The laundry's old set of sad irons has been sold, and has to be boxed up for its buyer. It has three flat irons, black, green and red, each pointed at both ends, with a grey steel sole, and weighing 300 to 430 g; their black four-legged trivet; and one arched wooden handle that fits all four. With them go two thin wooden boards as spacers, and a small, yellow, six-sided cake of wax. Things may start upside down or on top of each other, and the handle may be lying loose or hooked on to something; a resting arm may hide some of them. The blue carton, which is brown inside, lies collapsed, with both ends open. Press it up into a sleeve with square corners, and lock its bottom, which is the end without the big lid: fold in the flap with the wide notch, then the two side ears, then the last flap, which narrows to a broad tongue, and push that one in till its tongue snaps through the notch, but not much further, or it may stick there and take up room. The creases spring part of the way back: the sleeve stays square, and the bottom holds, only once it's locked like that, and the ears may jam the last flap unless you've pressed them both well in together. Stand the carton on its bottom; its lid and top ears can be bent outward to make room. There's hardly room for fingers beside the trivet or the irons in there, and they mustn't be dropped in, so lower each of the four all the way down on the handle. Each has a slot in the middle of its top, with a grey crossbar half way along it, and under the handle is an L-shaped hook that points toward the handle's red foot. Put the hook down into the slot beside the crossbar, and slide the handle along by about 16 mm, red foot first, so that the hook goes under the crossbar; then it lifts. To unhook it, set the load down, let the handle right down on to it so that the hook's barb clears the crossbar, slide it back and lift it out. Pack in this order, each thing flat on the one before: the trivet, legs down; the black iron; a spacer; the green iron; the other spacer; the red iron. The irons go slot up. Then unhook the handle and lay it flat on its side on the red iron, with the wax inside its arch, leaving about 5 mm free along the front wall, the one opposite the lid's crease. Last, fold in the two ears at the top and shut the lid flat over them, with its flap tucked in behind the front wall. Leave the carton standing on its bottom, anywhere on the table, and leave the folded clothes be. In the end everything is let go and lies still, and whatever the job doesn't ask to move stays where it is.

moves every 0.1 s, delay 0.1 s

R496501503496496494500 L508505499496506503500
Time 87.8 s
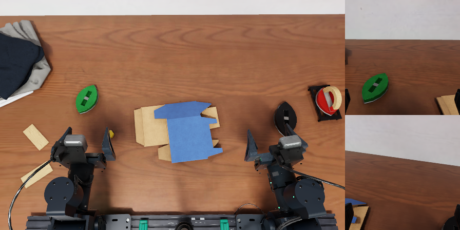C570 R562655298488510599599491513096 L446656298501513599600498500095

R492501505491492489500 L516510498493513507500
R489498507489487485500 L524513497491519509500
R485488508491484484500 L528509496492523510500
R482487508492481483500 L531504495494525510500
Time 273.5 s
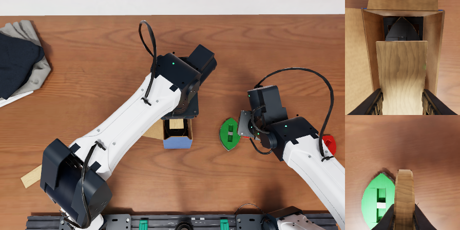C570 R558676310506590542599501486016 L503662311499599511600500504037

R504509490497499499490
R504509489497499498490
R503509489497499498490
R503507492
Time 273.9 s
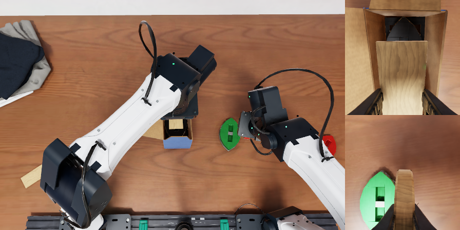C570 R558677309506591541599500486016 L503662311499599511600501504037

R502504495
R501502497
hold
hold
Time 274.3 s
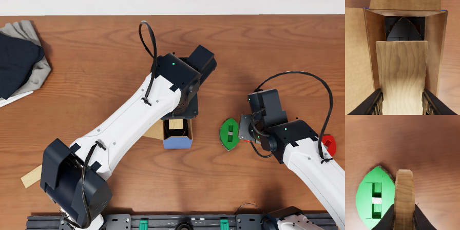C570 R558678307506591540599499487016 L503662311499599511600501504037

hold
L498510496498500501500
L495519493496500502500
L496527493497500502500
L499528497
L501528499
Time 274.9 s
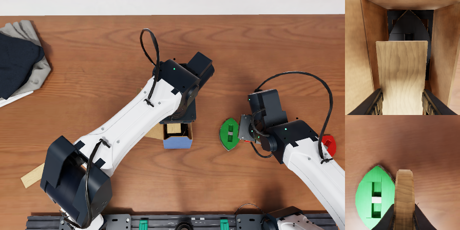C570 R558678307506591540599499487016 L501669309496600508600503504037

L501528499499499500500
L503524501500499499500
L504519502
L503515502
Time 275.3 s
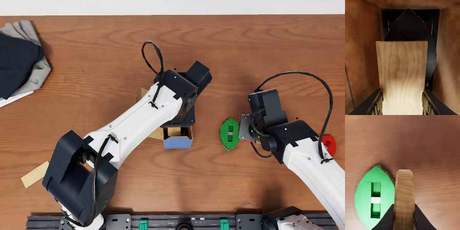C570 R559678307506591540599499487016 L502677310497600509600503505037

L502515501500499499500
L501516499
L501515499
L501511499
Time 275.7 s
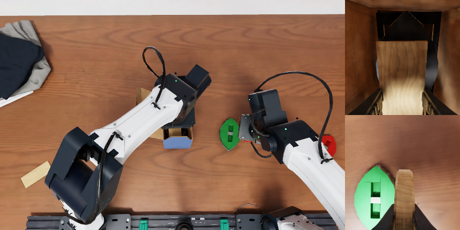C570 R559678307507591540599499487016 L502681310498599510600502505037

L501510499
L501510499
L501512499
L500510498
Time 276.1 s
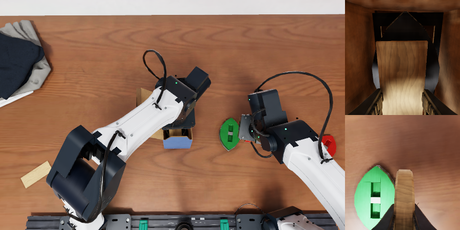C570 R559678307507591540599499487016 L503684311498599510600501506037

L501507500500500500500
L502505501
L501505501
L501504501
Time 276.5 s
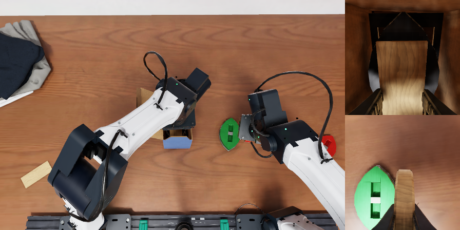C570 R559678307507591540599499487016 L503685311498599510600501506037

L501503501
L501503501
L501503501
L501502501
hold
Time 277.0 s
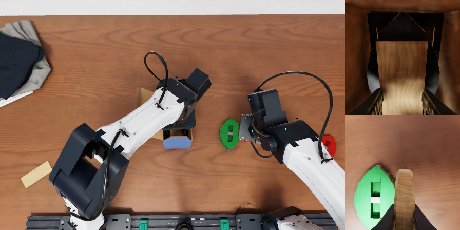C570 R559678307507591540599499487016 L503685311498599510600501506037

hold
L500500501501500499514
L500499500500500499508
L499498499
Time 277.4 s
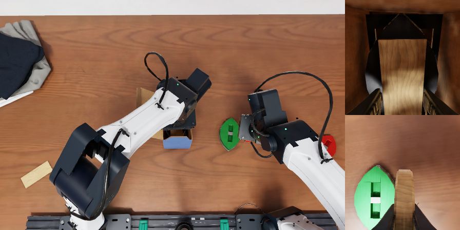C570 R559678307507591540599499487016 L503686311498599510600501506039

L499497500500500500505
L500497500500500500505
L499497500500500500505
L500497500500500499505
L500497500500500499505
L500497500500500500505
L500497500500500500505
L500497501501500499505
L501497501501500499505
L500497500500500499505
L500498500500500500505
L501498501501500499505
L500497501501500499505
L500498500500500499505
L500498500500500500505
L501498500500500499505
L501498501501500499505
L501498501501500499505
L500498499500500500505
L500498499500500500505
L500498500500500499505
L500498501501500499505
L501498500500500500505
L500498499500501500505
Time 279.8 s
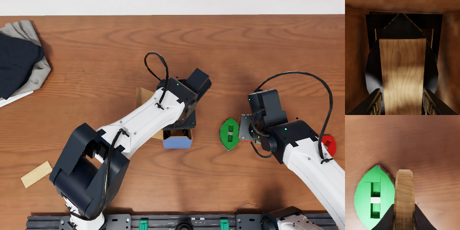C570 R559678307507591540599499487016 L503685311498599511600501506039

hold
hold
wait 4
L500478500501500499500
L500454500
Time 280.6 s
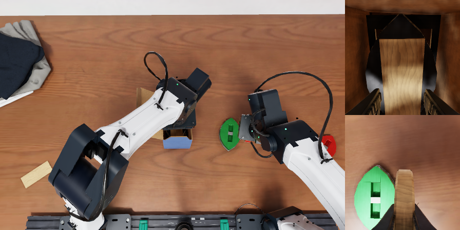C570 R559678307507591540599499487016 L503685311499599511600501506041

L496435501503497497500
L495429506507494495500
L483435501507489496500
L472442499506485497500
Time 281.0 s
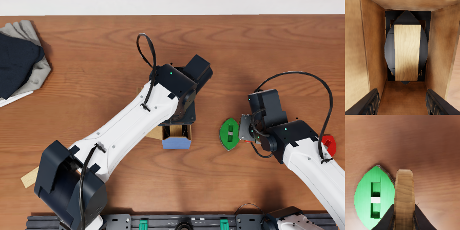C570 R559678307507591540599499487016 L501665308500599511600500507044

L462449496505480497505
L457452495506478497505
L457463495505478498500
L460472495504479499500
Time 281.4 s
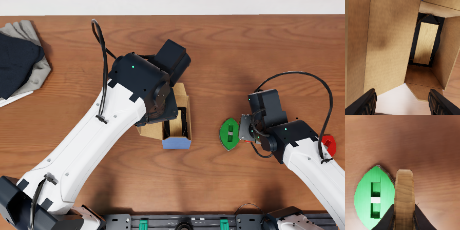C570 R559678307507591540599499487016 L488647304501599515597496524048

L463481496503480501500
L462491495502479501500
L459498493501478502500
L462505492499480502500
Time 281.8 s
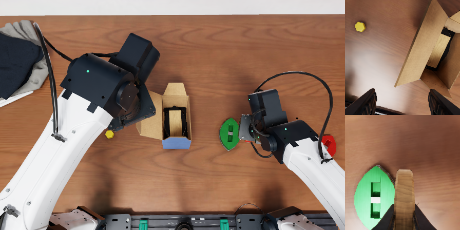C570 R559678307507591540599499487016 L476640301500598519590492542048

L463514491498480503505
L462521490497479503505
L467520492497481503500
L467521494498480503500
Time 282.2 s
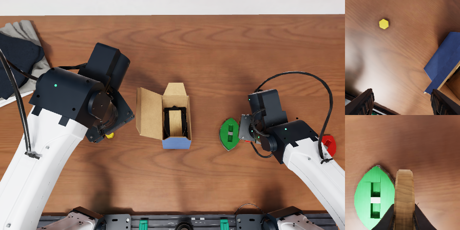C570 R559678307507591540599499487016 L464642297496598517580493559053

L466524493498479503500
L470521494497482503500
L470521493497480503500
L467523493497478503500
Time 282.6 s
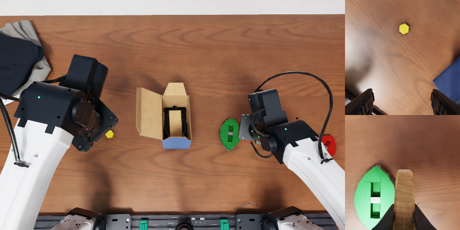C570 R559678307507591540599499487016 L454648294493599515568494573053

L473519493497482503500
L472519493497481503500
L468521492497478502500
L462525489496474502506
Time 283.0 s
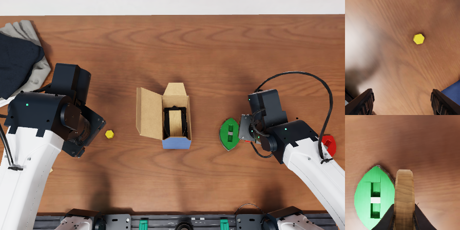C570 R559678307507591540599499487016 L446653291490599512553495585053

L462526489496474502506
L463526488496474502500
L463525487495473502500
L463525487495473502500
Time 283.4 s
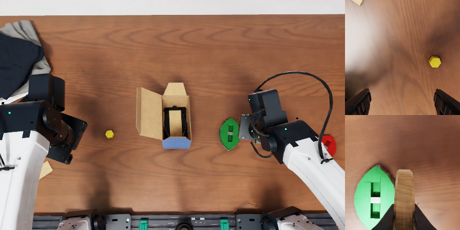C570 R559678307507591540599499487016 L434660288488599506528497596058

L464525487496473502500
L464527486495474502500
L464528485495474501500
L463529484494473501500
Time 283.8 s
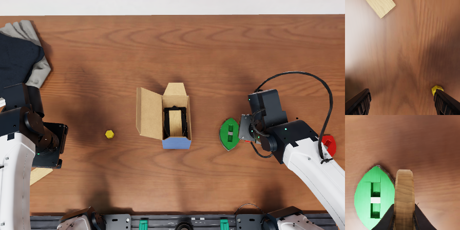C570 R559678307507591540599499487016 L422665284486599503501497600058

L463530483494473501500
L463530482494473500506
L464530482494474500506
L475524485495482500500
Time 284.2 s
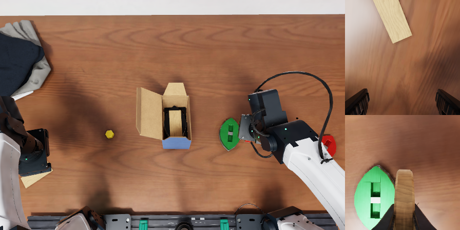C570 R559678307507591540599499487016 L410672281485599499473497596062

L479523486495484500500
L480522487495485499500
L479523486494485499500
L483521486494487499500
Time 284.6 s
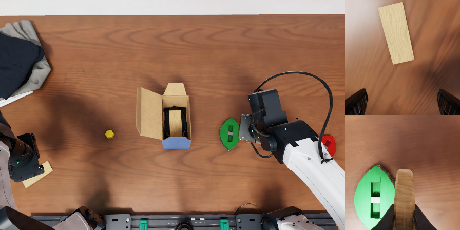C570 R559678307507591540599499487016 L402677278484599497458496591064

L486518488495489499500
L489517489495490499500
L491517489495491499500
L492516490495492499500
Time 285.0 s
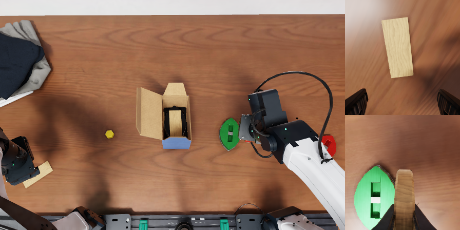C570 R559678307507591540599499487016 L398679276485599495450497587064

L492516490495492498500
L492516490495493498500
L492515491495493498500
L494513492495494499500
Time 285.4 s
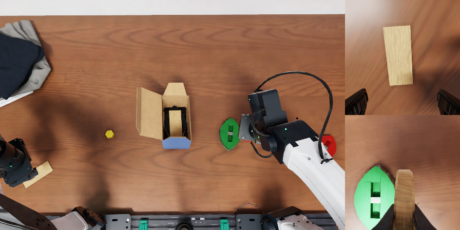C570 R559678307507591540599499487016 L396681275485599494446497584064

L496511493496495499500
L497510494496496499500
L497510494496497499500
L498510494496497499500
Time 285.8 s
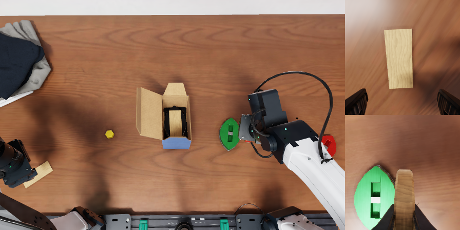C570 R559678307507591540599499487016 L395682275486599493444498583064

L498509495496497499500
L499508495496497499500
L499505496497498500500
L499503497
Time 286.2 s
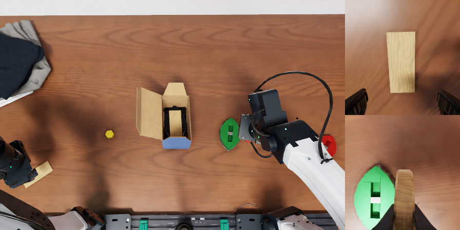C570 R559678307507591540599499487016 L395684274487599490442500582064

hold
hold
hold
hold
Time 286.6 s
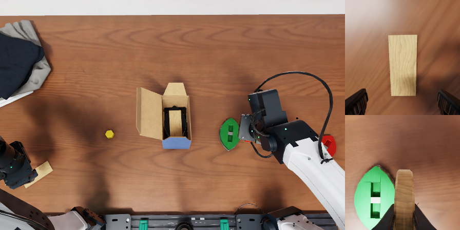C570 R559678307507591540599499487016 L394684273486598489442501581064

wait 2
R489502503501500501490
R480504506
R475506508502501501490
R478506509
R482501510502503500490
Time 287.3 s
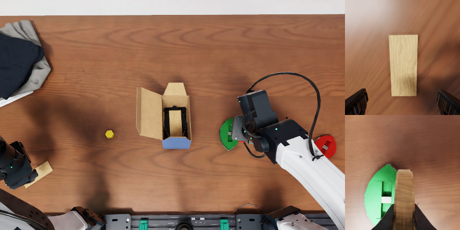C570 R553680307505592540599499489016 L394684273486598489442501581064

R485499510503503500490
R488495512504503501490
R491497511504503501490
R493499511503502501490
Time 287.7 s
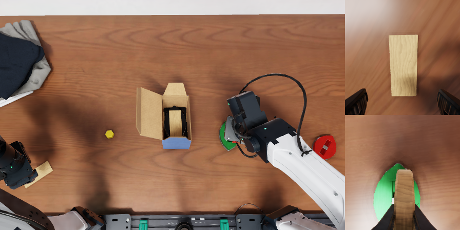C570 R550682308506592540599499488016 L394684273486598489442501581064

R493502510503501500490
R493504508
R493505506
R496505504
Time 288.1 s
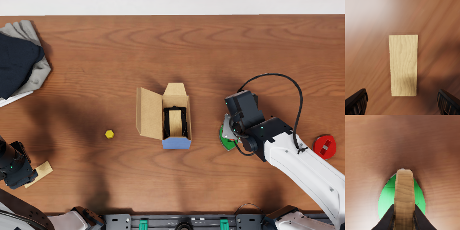C570 R548683310505591542599500487016 L394684273486598489442501581064

R497504502
R498503502
R498503502
R498503502
R498503502
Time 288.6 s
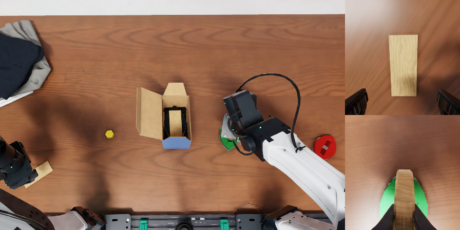C570 R548683310506590542599500487016 L394684273486598489442501581064

R498502501
hold
hold
hold
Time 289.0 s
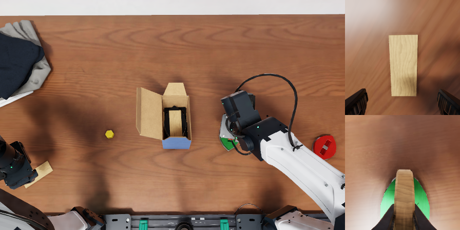C570 R548684310506590542599499486016 L394684273486598489442501581064

hold
R500499500
hold
R501502500499500500490
R501505499498500499490
R501505499
R501506499498500499490
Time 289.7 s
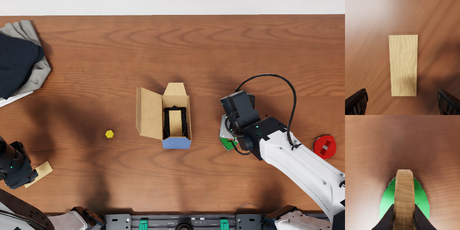C570 R548685310507591541599499486016 L394684273486598489442501581064

R501506498497500499490
R501505498
R501506498
R501506498497500499490
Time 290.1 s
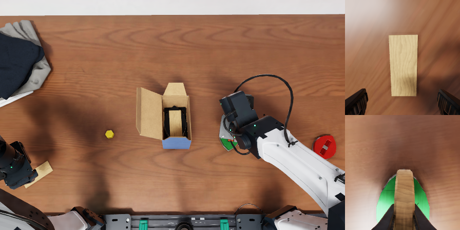C570 R548687310508592539599497486016 L394684273486598489442501581064

R501506498
R500500500500500500490
hold
hold
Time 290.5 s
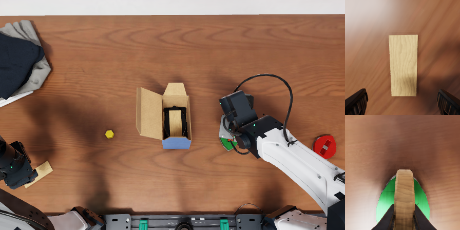C570 R548687310509591540599497486016 L394684273486598489442501581064

hold
R500501498
R501501496
R501501495500500502490
R501501493
R500501490
R500500488
R500500489
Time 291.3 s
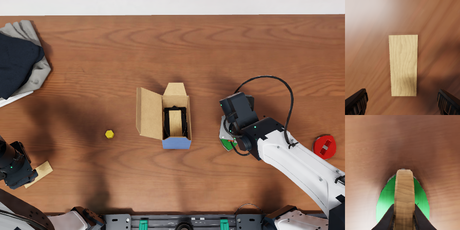C570 R548687310508591540599498486016 L394684273486598489442501581064

R500500488
R499500487
R500500487
R501500491
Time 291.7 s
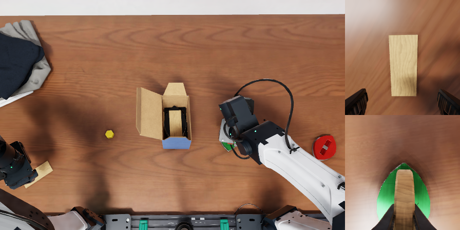C570 R548687307507591540599498486016 L394684273486598489442501581064

R501500493
R501500494
R501500494
R502500495
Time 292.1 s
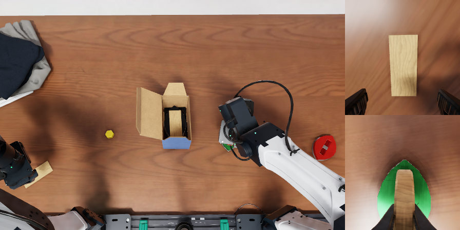C570 R547687307507591540599498486016 L394684273486598489442501581064

R502500495
R501500496
R501500497
R500500498
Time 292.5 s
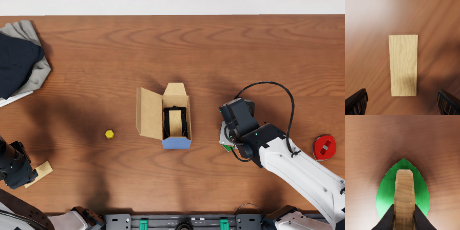C570 R548687306507591540599498486016 L394684273486598489442501581064

hold
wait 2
L500510500
L499518499
L500523498
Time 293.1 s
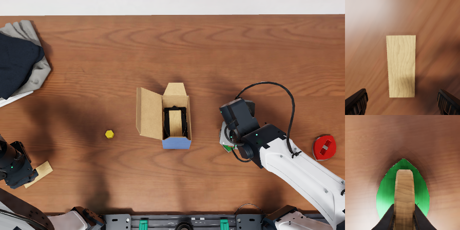C570 R548687305507591540599498486016 L394686274485598490442500581064

L501520497
L500513497500499499500
L499510497
L499509498
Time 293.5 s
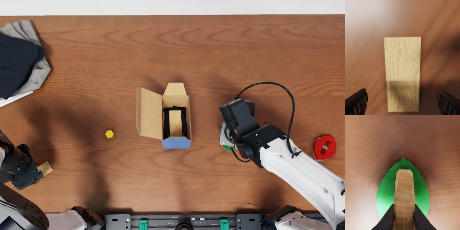C570 R548687305507591540599498486016 L394692273486598489441501581064

L499509499
L500509499
L499509499
L500509498
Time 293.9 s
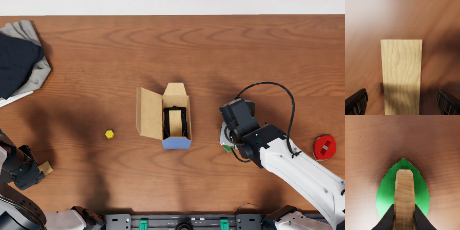C570 R548687305507591540599498486016 L394695273486598489441500581064

L500506498
L500503499
hold
hold
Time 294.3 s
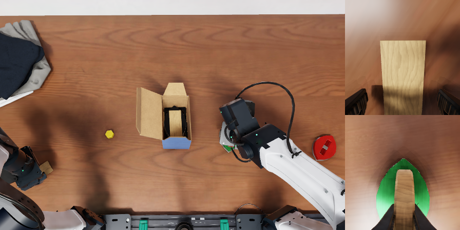C570 R548687305507591540599498486016 L394697273487599489441501581064

hold
L499502499
L499504499
L500505499
L500506499
L500506499
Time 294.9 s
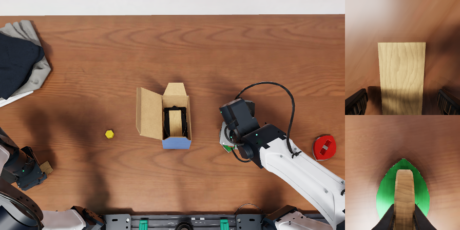C570 R548687305507591540599498486016 L394698273486598489441500581064

L501506499
L500500500
L500500500500500500500
L500499500
